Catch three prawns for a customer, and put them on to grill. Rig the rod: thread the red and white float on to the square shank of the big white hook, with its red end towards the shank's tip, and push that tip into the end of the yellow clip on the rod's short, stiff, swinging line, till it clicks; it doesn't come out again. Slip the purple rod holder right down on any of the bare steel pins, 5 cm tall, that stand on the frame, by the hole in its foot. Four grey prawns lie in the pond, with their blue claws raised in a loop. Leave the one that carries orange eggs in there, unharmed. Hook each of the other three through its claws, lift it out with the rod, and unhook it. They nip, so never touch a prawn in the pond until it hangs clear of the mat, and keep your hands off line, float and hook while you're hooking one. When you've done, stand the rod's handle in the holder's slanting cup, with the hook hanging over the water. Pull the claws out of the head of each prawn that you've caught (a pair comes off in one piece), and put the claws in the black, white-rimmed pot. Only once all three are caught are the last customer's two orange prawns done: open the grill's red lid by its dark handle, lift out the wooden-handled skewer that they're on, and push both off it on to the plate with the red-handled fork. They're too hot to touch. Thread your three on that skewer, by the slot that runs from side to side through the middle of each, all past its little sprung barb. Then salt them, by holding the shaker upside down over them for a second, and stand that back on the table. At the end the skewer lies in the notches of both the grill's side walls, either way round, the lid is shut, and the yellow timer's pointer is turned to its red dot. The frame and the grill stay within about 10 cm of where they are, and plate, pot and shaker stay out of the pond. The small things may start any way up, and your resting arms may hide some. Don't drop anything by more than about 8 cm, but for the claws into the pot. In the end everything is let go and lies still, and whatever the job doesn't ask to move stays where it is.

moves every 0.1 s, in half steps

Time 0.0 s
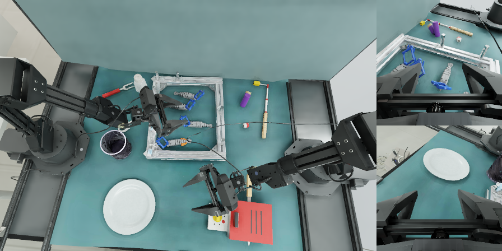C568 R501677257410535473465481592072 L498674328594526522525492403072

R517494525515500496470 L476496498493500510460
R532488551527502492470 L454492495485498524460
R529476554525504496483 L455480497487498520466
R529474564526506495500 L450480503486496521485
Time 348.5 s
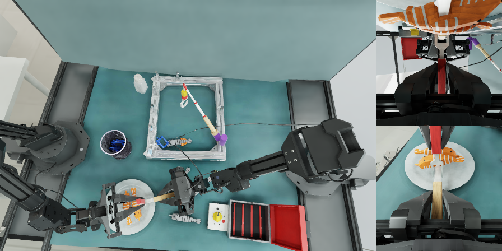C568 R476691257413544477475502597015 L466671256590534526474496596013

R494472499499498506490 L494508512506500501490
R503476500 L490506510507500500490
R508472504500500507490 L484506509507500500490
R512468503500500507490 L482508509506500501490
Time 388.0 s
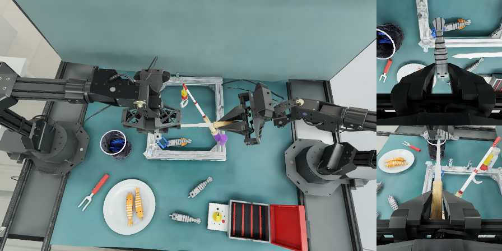C568 R524650308409540496496501600015 L480647300507600501600494495020

L502490493
L504488495
L504488495
L504490495
L502490496
L502490496
L502492496
L504490495
L502492496
L504490495
L504492495
L502492496
L502492496
L502492496
L509490496
L515490493
L521492494
L525494493
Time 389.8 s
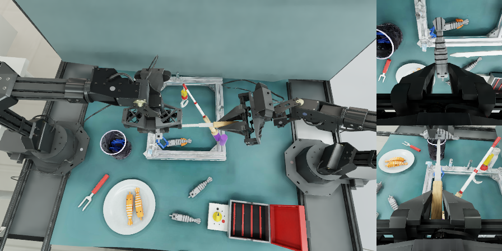C568 R524650308409540496496501600015 L481646300508600501600492495020

L521496494
L520496493
L522496493
L522496493
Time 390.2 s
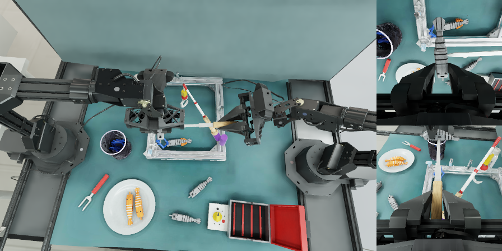C568 R524651308409541496495500600015 L482647300506600501600494494020

L521494494
L521494494
L519494495
L521494494
L520492493
L521492494
L521492494
L519494495
L519494495
L520492493500502493490
L521494494
L521494494
L519494495
L521492494
L512492496501502494490
L504494495
L499494496
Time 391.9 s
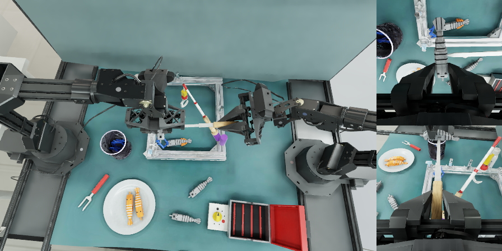C568 R524651308409541496495500600015 L482647300505600501600495494020

L494492495500502493490
L489494496
L486494495
L488492497
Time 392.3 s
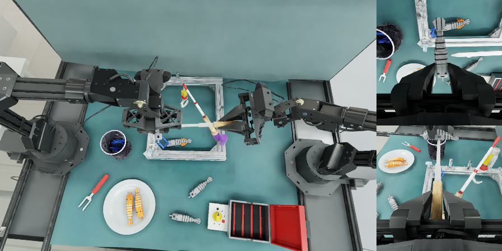C568 R524650308409540496496501600015 L480647300507600501600493494020

L494492495
L498492497
L500494497
L499494496
L500494497
L502494496
L502494496
L501494494
L502494496
L502494496
L502494496
L502494496
L502494496
L502494496
R500498500 L502494496
R498496501498502501490 L499496496
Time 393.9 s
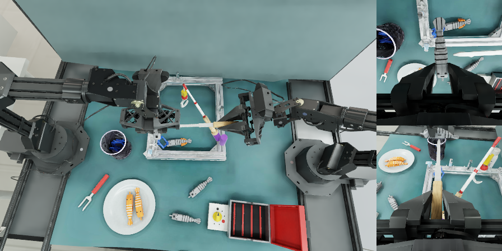C568 R524650308409541496496500600015 L479647300507600501600493494020

R498496501 L502494496
hold
hold
hold
hold
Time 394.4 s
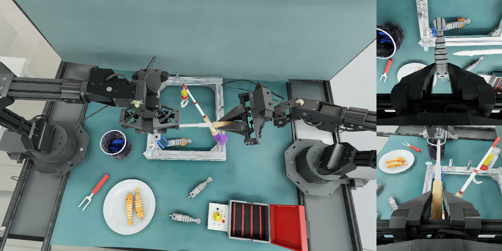C568 R524650308409540496496501600015 L479646300508600501600492494020

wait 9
R499496498501498502490
R499496498
R497496500
hold
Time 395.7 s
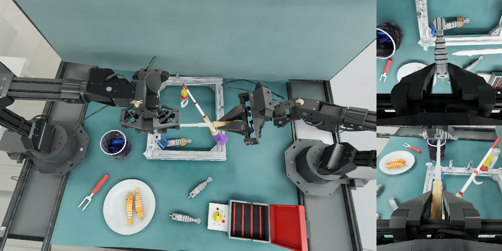C568 R524650308408540496496501600015 L480646300508600501599492494020

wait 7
R500500500501500502490
hold
hold
hold
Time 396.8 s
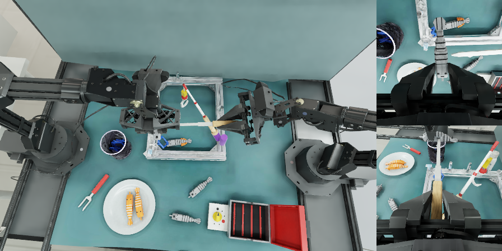C568 R523649308408539496496501600015 L480646300508600501599492494020

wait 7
L504500502
L511500501
L516498501
L518502501
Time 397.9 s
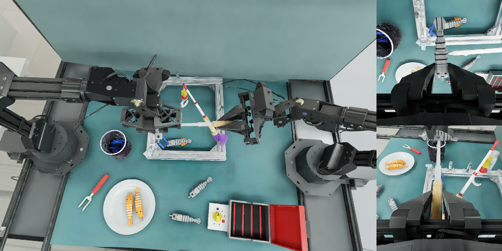C568 R523649308408539496496501600015 L481645300509600501599491494020

L518504501
L518506501
L517504502
L516502501
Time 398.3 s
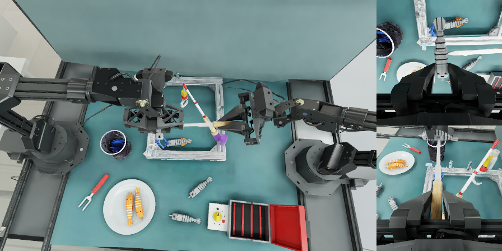C568 R524650308408539496496501600015 L482645300506600501600494494020

R498496501 L514500502
R498496501 L516502501
L516502501
L516502501
R497496500 L514502502
L515502503
R498496501 L516502501
R498496501 L514502502
R498496501 L513502500
L514504502
R497496500 L516502501
R497496500 L506502501
L498504501
L494506499
